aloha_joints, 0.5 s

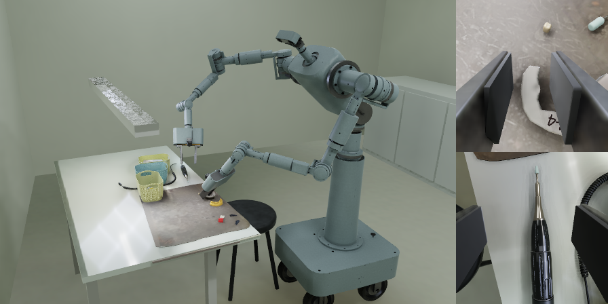R joints 35 58 -19 -64 118 45 -65, 602 -263 88, 14 44 -89, 99 -14 8, 64. L joints -155 -98 130 -79 -18 62 18, 598 13 24, 33 -52 -78, -84 -54 0, 28. Camera 1092 1675 866, -32 -88 -34, -94 34 0
[-2.700, -1.706, 2.269, -1.386, -0.312, 1.080, 0.313, 0.31, 0.611, 1.019, -0.333, -1.110, 2.051, 0.783, -1.131, 0.73]

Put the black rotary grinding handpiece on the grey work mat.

[-2.700, -1.706, 2.269, -1.386, -0.312, 1.080, 0.313, 0.31, 0.547, 0.972, -0.298, -1.018, 2.066, 0.799, -1.262, 0.72]
